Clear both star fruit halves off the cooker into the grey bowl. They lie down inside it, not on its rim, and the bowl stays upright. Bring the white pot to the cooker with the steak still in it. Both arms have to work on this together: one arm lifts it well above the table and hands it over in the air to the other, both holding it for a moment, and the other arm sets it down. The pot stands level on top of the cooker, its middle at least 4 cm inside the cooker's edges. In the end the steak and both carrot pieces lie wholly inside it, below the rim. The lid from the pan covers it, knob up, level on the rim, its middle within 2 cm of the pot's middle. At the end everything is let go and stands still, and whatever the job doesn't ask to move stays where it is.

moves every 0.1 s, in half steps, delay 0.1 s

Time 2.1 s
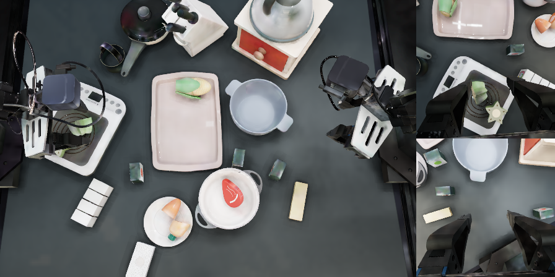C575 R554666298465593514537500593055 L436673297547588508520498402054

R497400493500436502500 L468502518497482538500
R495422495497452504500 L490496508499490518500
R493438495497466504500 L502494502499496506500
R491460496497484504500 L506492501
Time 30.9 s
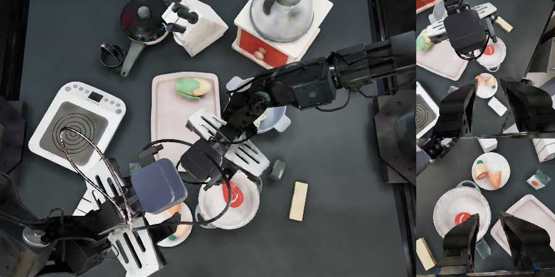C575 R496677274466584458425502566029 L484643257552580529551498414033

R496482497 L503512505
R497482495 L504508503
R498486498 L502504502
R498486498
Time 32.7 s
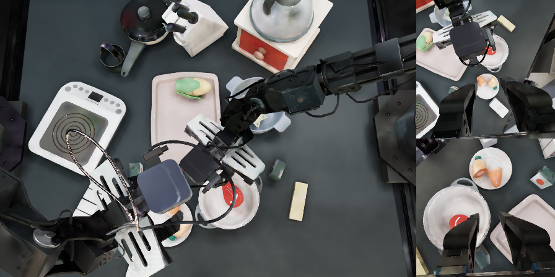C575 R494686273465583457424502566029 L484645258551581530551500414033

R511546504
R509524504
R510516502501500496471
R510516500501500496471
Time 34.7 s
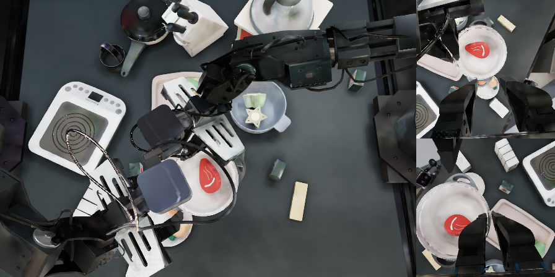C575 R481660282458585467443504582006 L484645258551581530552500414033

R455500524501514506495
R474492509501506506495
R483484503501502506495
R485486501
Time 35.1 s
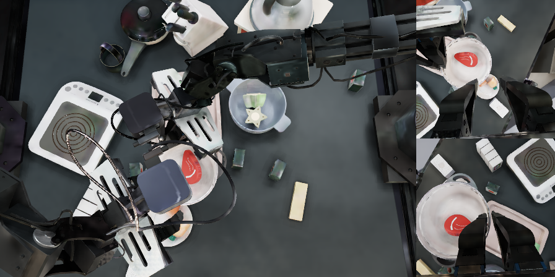C575 R477662285456585470448503585006 L484645258551581530552500414033

R487486502
R488486500
R492488500
R494492501
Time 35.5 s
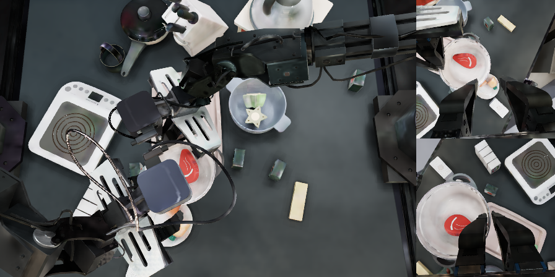C575 R475661286454584471449502586006 L484645258551581530552500414033

R496496499
hold
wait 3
L506510501
L511520506502498500500
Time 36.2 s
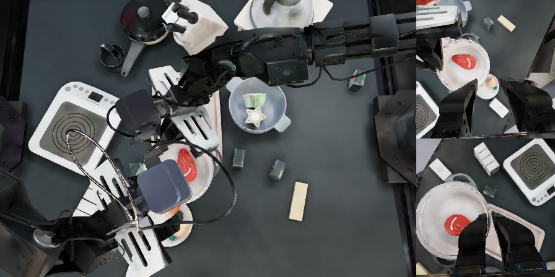C575 R475660286453584471449501586006 L484645258551581530551500414033

L517532507
L517536507
L522542510
L526546513
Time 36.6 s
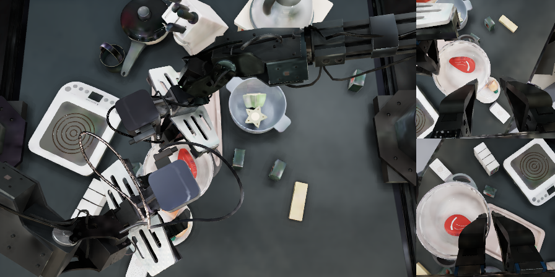C575 R475660286454584471449502586006 L487651259550581531552500415033

L526544515
L524540515
L520534512
L518532510
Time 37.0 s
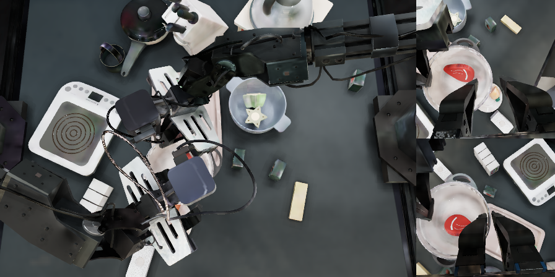C575 R475660286454584471449502586006 L492658262550581531552501415033

L511514506
L504498503498500500500
L500492498498500498467
L501492496498500498467
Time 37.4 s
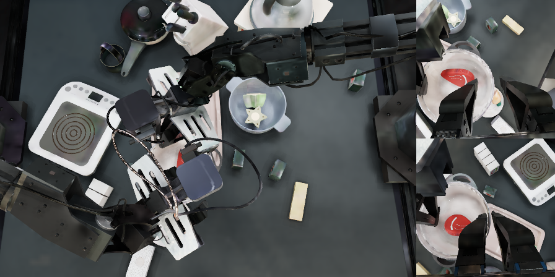C575 R475660286454584471449502586006 L493660263550581531553500415019

L501492496498502498482
R503500494 L500492500498500500494
R503502494 L500492502498500500494
R503500494 L500492502498500500495
R503500494 L498500498
R501500496 L499504496500500502495
R500500498 L496504497
R501498496 L496504497
L498502498
L498502498
L496504497
L496504497
L496504497
L496504497
L496504497
L496504497
R500500498500500500525 L496504497
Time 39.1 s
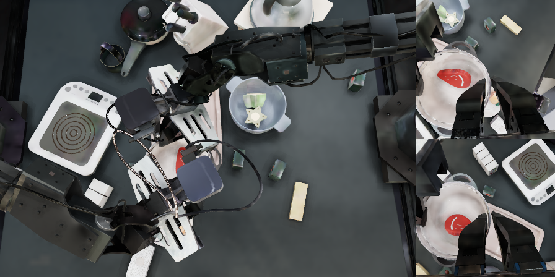C575 R475660286453584471449501586006 L493660262551581530552500414006

R500500498500500500525 L496504497
R500500500500500500517 L498502498
R496500511
R497500518
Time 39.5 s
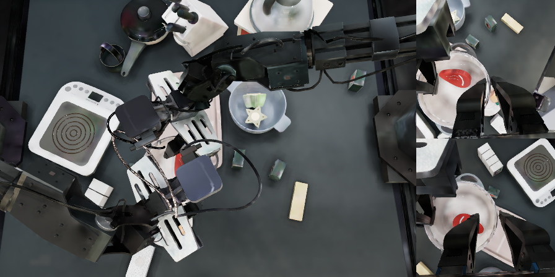C575 R475660283454584470448502585029 L492661262550581531552500415005

R497498516
R497500514
R513476519
R528452522
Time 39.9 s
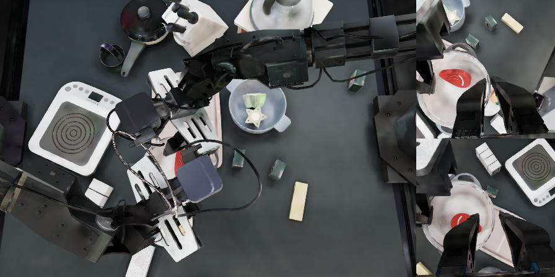C575 R475660285454584470448502586029 L492661262549581531552500415005

R564426529500504500500
R591414534500508498500
R621444529501520496500 L473494511
R641482519503528494500 L444490524
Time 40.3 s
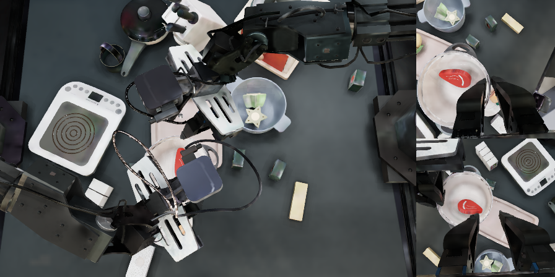C575 R489647291453584473454502589029 L492661263549581531552501415005

R648508512503532494500 L413480540
R649516507503530493500 L395472547
R648522504503528493500 L384474551
R648526504503528493500 L382478553
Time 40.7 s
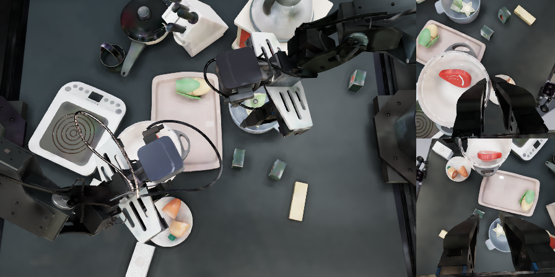C575 R514646293450586485475502597029 L475658271549581531552501415005

R644526505504528491500 L382480553
R639528507504526491500 L382484553
R609528505506520491500 L380488554
R578528505506514491500 L380488554
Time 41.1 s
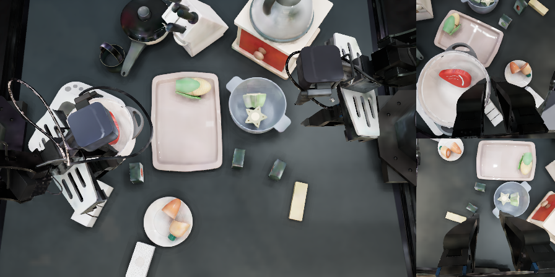C575 R537647294450586494493502600029 L455653280551580530552499415005

R542526502504506491500 L384512551503502505495
R520522502503500493500 L391538546505504507495
R508520502503498493500 L425580530505504507495
R504520501503498493500 L458608518505502507495
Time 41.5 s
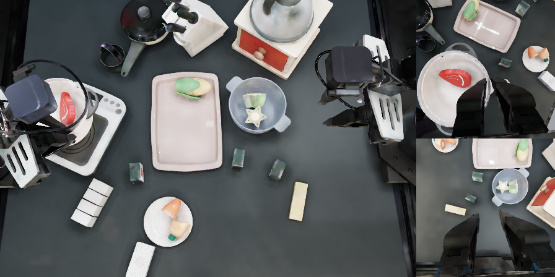C575 R542648295450587497496502600029 L437657288551581530552500414005

R504520501502500492500 L482618511505500507495
R504520499502500492500 L490616508503500507495
R502516498501498494500 L492594509503500507495
R500510500 L492572509503500505495
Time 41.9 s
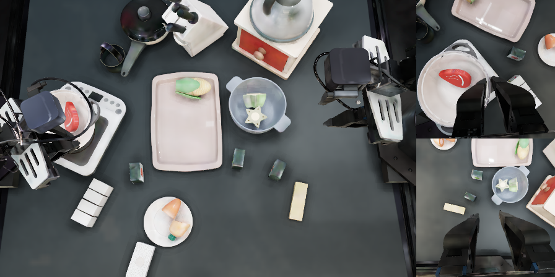C575 R543650295452588497496501600029 L436674288550581530552500414005

R500506500 L490554508505500505495
L490548508505500505495
L490536508505500505495
L486528510503498507495
